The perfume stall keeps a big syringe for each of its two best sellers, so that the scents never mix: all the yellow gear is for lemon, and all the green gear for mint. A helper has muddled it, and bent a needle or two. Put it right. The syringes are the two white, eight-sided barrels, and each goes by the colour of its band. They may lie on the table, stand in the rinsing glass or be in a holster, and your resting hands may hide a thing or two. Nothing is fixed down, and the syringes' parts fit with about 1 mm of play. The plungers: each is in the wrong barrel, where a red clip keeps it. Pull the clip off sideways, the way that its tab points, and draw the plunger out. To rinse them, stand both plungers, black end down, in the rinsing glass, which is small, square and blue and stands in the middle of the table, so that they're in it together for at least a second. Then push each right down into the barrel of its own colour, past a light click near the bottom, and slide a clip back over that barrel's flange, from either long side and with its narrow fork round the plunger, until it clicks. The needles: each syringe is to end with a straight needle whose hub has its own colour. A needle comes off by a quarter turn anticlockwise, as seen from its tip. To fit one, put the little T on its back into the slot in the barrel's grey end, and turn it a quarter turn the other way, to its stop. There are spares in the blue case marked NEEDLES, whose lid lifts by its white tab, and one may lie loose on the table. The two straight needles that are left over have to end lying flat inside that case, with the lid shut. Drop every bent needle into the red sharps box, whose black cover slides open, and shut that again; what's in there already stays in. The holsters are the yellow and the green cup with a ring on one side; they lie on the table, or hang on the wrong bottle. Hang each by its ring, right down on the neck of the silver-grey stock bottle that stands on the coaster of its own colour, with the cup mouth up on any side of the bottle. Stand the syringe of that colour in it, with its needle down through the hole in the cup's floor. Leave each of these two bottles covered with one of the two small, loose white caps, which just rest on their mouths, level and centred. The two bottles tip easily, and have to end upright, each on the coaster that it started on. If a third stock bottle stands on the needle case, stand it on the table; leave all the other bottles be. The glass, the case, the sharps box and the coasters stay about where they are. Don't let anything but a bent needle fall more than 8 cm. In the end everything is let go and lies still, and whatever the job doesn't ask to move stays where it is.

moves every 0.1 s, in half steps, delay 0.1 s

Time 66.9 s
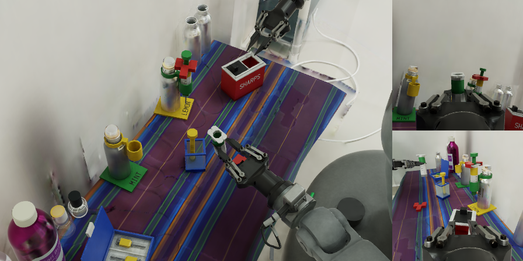C552 R537745505438540433427503569025e646665514 L512732423432497574572477565025e604716289

R489492483507510495507
R490498488507510493507
R491498486506508493506
R492498488505506495500
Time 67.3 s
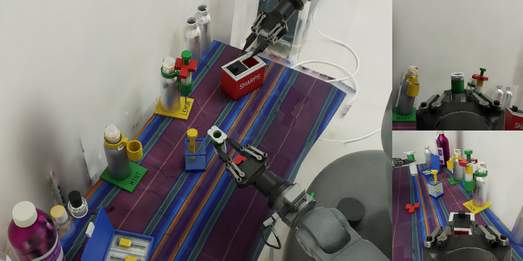C552 R534744503435547440434503575030e652661514 L512732423432497574572477565025e604716289

R492498490505506495500
R495498493505504497500
R493498493509508494500
R493500494516512491500
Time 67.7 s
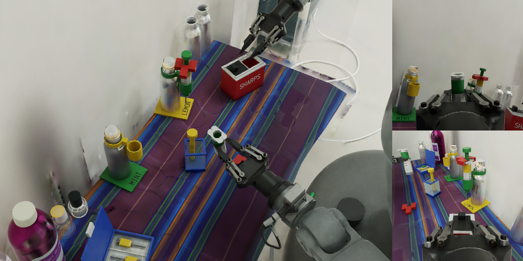C552 R533745502434552446438502578032e654659514 L512732423432497574572477565025e604716289

R496494489511506496500
R500494492
hold
hold
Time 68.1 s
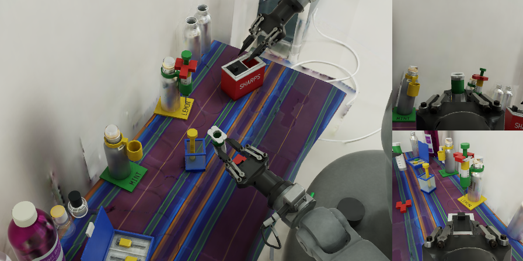C552 R532744501433557451441499581032e657657514 L512732423432497574572477565025e604716289

hold
R496502497
R491506494
R482514486
R476520479
R474524476
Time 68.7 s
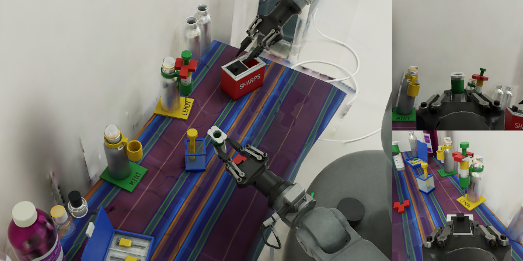C552 R530746500433557452441499581032e656658514 L512732423432497574572477565025e604716289

R474524478
R479520482
R484516487
R491510492500500498469
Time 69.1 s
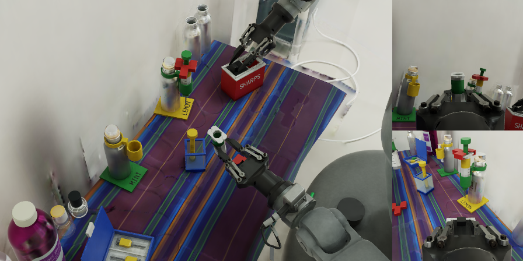C552 R526750496433557452441499581032e652660514 L512732423432497574572477565025e604716289

R497504495500500498469
R499500496500500500478
R498500498500500500483
R498500498500500500483
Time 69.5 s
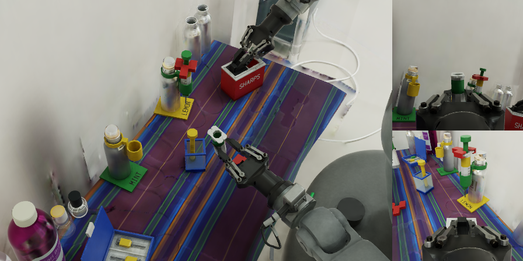C552 R525750496433557452441499581018e651661514 L512732423432497574572477565025e604716289

R498500498498500500483
R504500501
R507500504
R516500511
R525500517
R527500520
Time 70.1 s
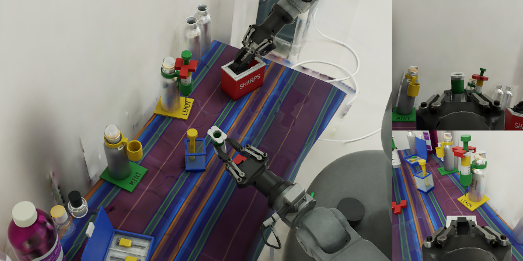C552 R527750497434557452441500581018e652660514 L512732423432497574572477565025e604716289

R525500519
R520500514
R516500511
R513500509
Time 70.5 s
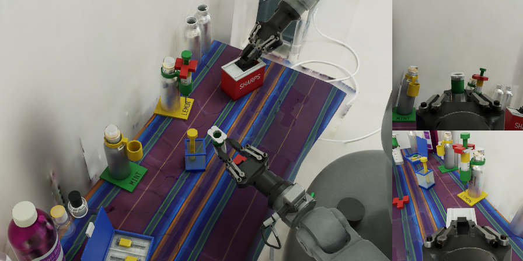C552 R531750500434557452441500581018e654659514 L512732423432497574572477565025e604716289

R511500508
R511500508
R511500508
R511500508
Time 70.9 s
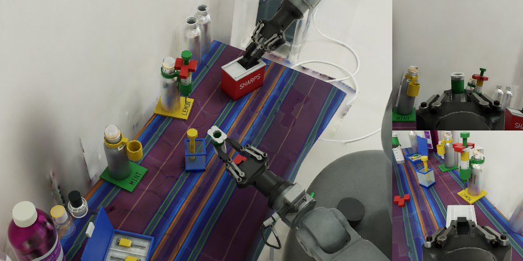C552 R533750502434557452441500581018e655658514 L512732423432497574572477565025e604716289

R507500506
R504500503
hold
hold
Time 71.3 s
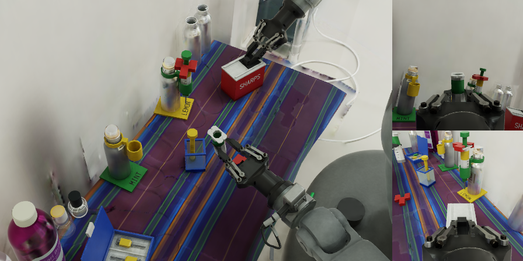C552 R534750502434557452441500581018e656658514 L512732423432497574572477565025e604716289

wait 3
R500500500500500500514 L500504498496500497490
R500500500500500500513 L499508496491502492490
R504498503502500500512 L500514492482502486490
R507496506 L498516489477502485490
R514488511 L500516490475504483490
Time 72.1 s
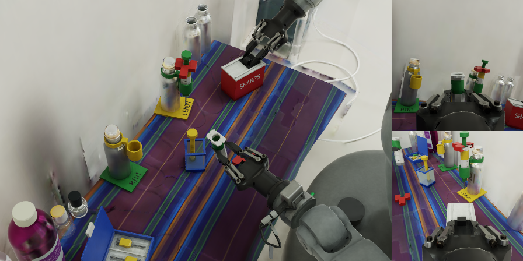C552 R535750503433557452441500581029e657658514 L512736422434510574571478567025e603715287

R520480514 L498518487473504480490
R523474519 L498514487473504480490
R523472519 L498512489473504480490
R512480513 L496514489471504482490
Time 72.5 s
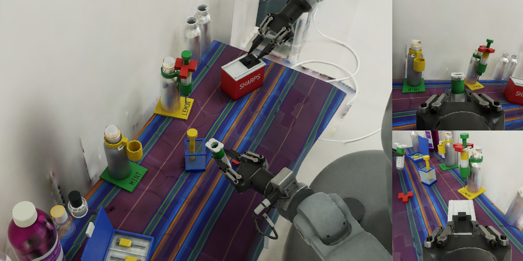C552 R540747506434558452441500581030e660656513 L513742420439535571570481569025e601715286

R501490504 L496514489471504482490
R494494499 L496514491473504480490
R494494499 L496514491473504480490
R494494499 L496516489471504482490
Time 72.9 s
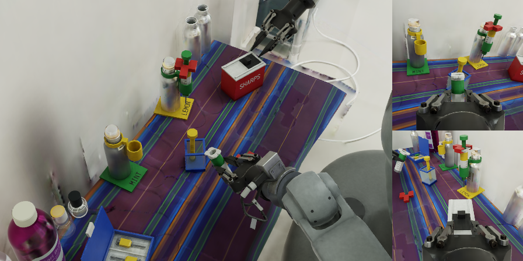C552 R541746507434558452441500581030e661655513 L513747418449558563569484570025e590717290

R496496499 L497524483467506483490e264442479
R496496497 L499524485467508483490e302440509
R496498497 L495524487467506483490
R496498497 L496526489469506481490
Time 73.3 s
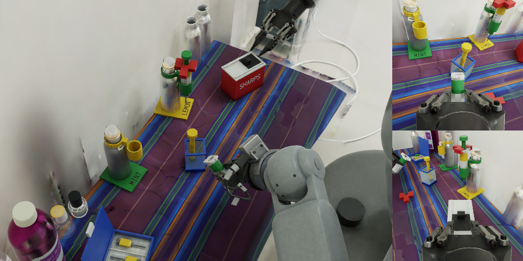C552 R541746507434558452441499581030e661655513 L513752415461577550570489571025e551708288

R496498499 L494526489469506481490e383444546
R496498499 L489526485469504483490e392440550
R496498499 L491526486469504481490
R496498499 L493528486469504481490
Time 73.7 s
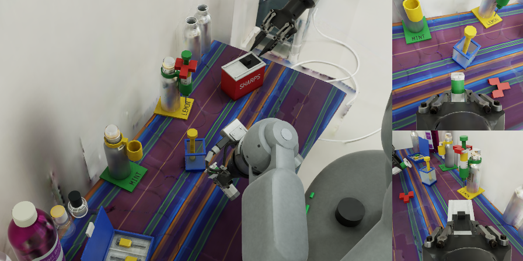C552 R541746507434558452441499581030e661655513 L514757412476591532571494570025e528698297

R496498499 L490526488469504481490e418434561
L490530488471504482490e425428560
L486532487473504484490
L492534490482502490490
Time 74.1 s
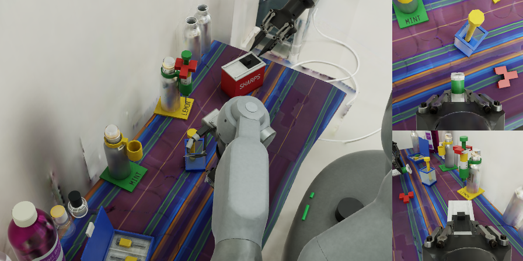C552 R540746507434557452441499581030e661655513 L514763410491599513573497569025e514687308

L491528494491500496490
L499526496495500497490e482474519
L498518500495502497490e478466520
L496512499
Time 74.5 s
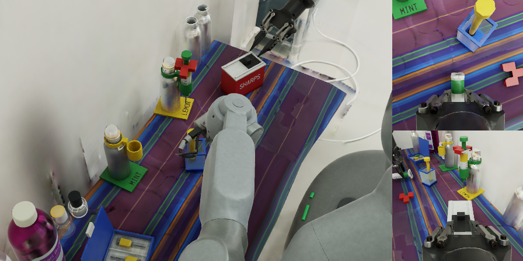C552 R540746507434557452441499581030e661655513 L514768408495600506573499568025e509681314

L498510500
L500510500e486474509
L502512500e483464513
L496512499
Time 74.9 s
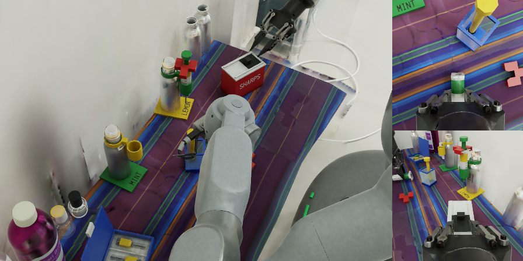C552 R540746507434557452441499581030e661655513 L514770408496600505573499568025e507677316

L498512500
L498508502e487472512
L500504500e487472512
hold
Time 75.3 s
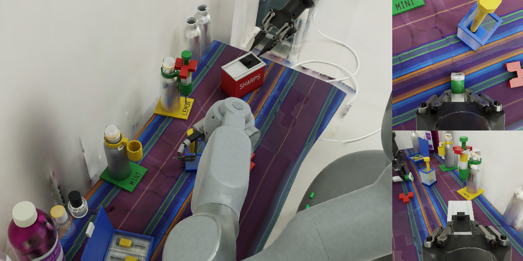C552 R540746507434557452441499581030e661655513 L513772408496600505573500568025e505673317

hold
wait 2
R493494494499504504500 L500500502500500500514
R486486489498508508500 L500500502500500500512
R479476473495516513500 L500496500500500500511e490470510
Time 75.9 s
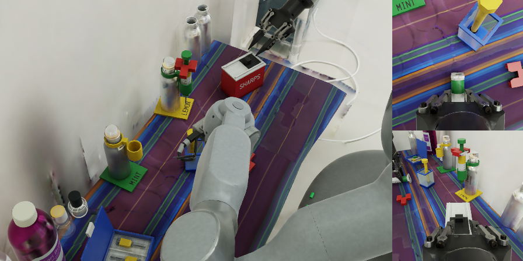C552 R538745507431556454443498582030e662654513 L513772408495600505574500568029e504671318

R468468467494524519500 L502490500e485460511
R464468454494526521511 L500474500
R462472447493526523511 L504464499
R459476443493526523509 L502456498
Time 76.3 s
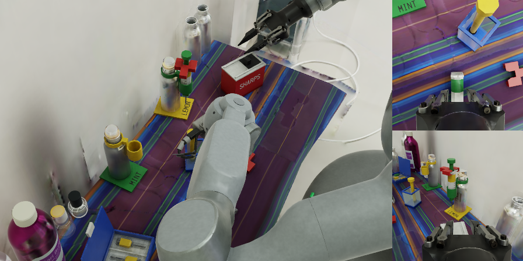C552 R530738502416543466460493591035e665653512 L514768408496600505573500568036e502665319

R459482443493526523500 L500454498e490452498
R453488438493526525500 L502472500e491456506
R452494435493526523500 L498490500
R450502433491526523500 L505502497
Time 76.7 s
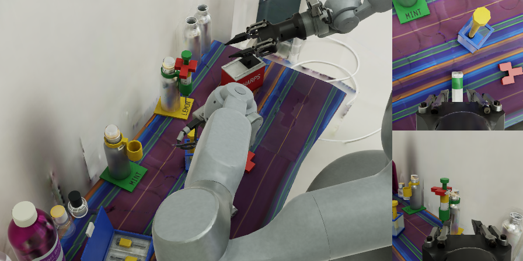C552 R520733494404525486482490598041e662657512 L513762408495600505573500568036e501658319

R450504435491524523500e452584496
R470510449493512513500e469566492 Le494476509
R469502461495510513500 Le494470511
R468502477497516516500
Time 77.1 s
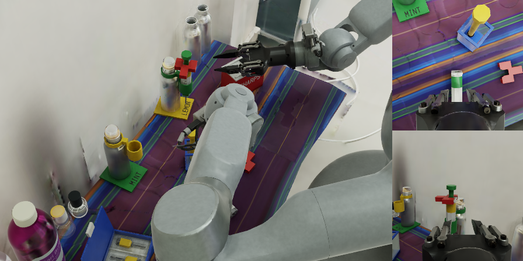C552 R512733485401512500499492600041e654670511 L514762408496600505573500568036e500656320

R473514464495514513500
R478512469496510509500
R482510476496508507500 Le496480509
R485508483499506506500e489542482 Le496476511
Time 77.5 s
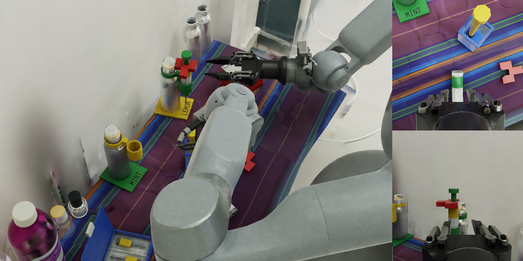C552 R507734481400503509509495599041e648680509 L514762408496600505573500568036e500654321

R489510485499506506500e496540481
R489506492499506506500
R490504490
R492504490499504504500 Le498482510
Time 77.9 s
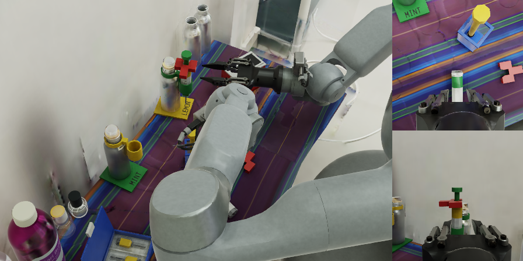C552 R504736479401499513513496599041e645687506 L514762408495600505573500568036e499651322

R493504493499506504500 Le498478510
R494508489
R497504493
Re508512491
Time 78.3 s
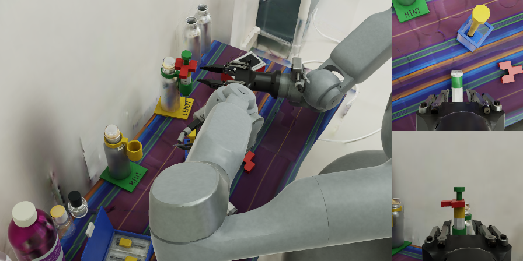C552 R503736477401497516516497599041e644690504 L514762408495600505573500568036e499649323

Re510510492
hold
hold
R501502496
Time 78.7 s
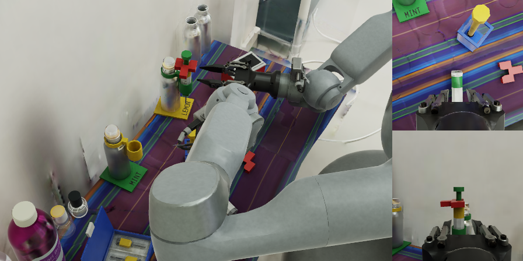C552 R503736478401497516517497599041e645691504 L514762408495600505573500568036e499649323

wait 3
R494500499
R486498499500502500500
R473496503
R464494505498502502500
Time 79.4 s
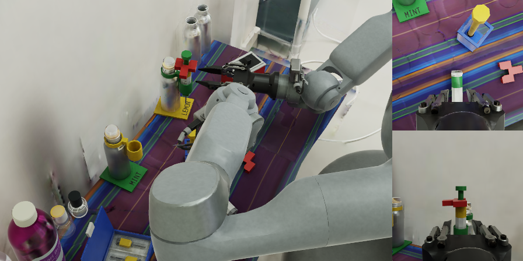C552 R501737477401498516517496599041e643692503 L514762408495600505573500568036e499648323

R460496506 Le498482510
R460498506e484522487 Le498478510
R468498508e491520486
R478496510
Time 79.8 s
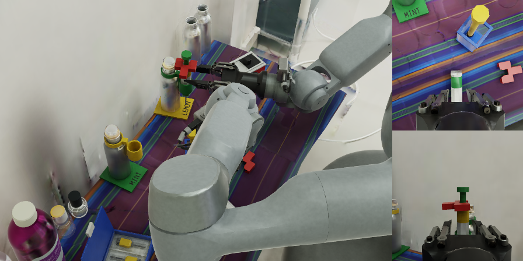C552 R494736477401497517517497599041e640695502 L514762408495600505574500568036e499646324

R489498506498502500460
R495500503498502500460
R500498502500502500470
R500498502500500500476
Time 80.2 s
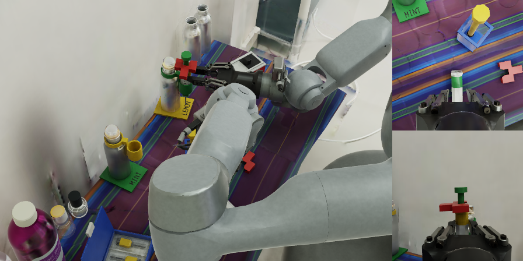C552 R492736478402498517518498598025e639697501 L514762408495600505574500568036e499646325

R500498502500500500476
R500498502500500500476
R499494504 L499494504504502499500
R499490504 L498486510509506498500
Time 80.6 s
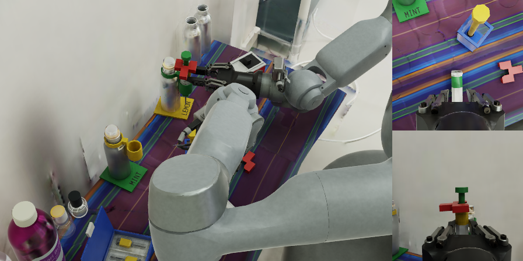C552 R492736478402498517517498598025e639697501 L514762408496600506574499568036e499645324

R502476502 L495470515515514495500e504474468
R502464502 L498458522520518492500e506466458
R499448504 L494452521524520491495
R501442504 L495452524527522489495
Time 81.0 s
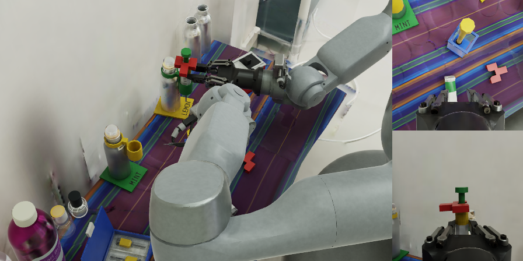C552 R492732477401498517517497598025e640695502 L514755412502598518580488559035e500641318

R501430504e519484508 L495448525527522489500e513474454
R502428502e521486508 L494448527527522489500e511450476
R502420502 L489450524524522491500
R502420502 L486452520524522491500
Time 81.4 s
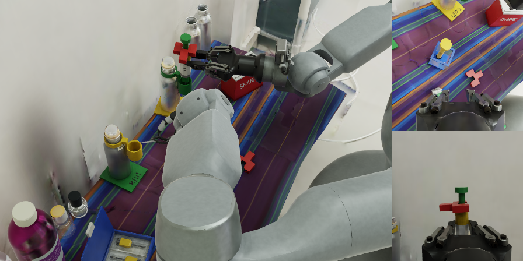C552 R492720477401499517517497598025e642692504 L515744419515592536587470539031e502636309

R502430492498502498490 L487450522526520491500
R500446480498502491490 L487452522524520491500e506478489
R511478455497498485490 L489452524524520491500e504476503
R522504443496498479490 L485454525524520491500
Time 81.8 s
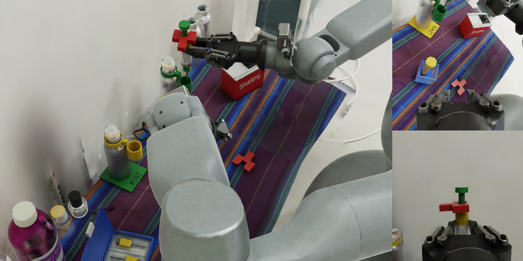C552 R492710474402504518518498598025e643689505 L515734424530582549589457518031e504632306

R519512457497500485490e502514492 L487474514515512495500
R523514458497500487490e506518489 L487480512511508496500
R535528458495500483490 L497472516516512493500e498472522
R541530449493498482490 L490468518518514493500e496468530
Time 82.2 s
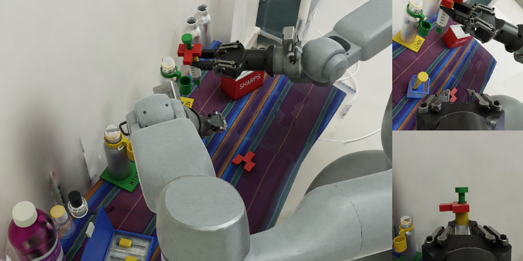C552 R497715466403517518518497598025e643690505 L515727427540573555587451502031e504631307

R544534452494500480490 L487474512513512497500
R546538452494500478490 L485480511511510496500
R547534450494498480490 L491480513513510497500
R548534453496498481490e513522484 L492490509506504499500
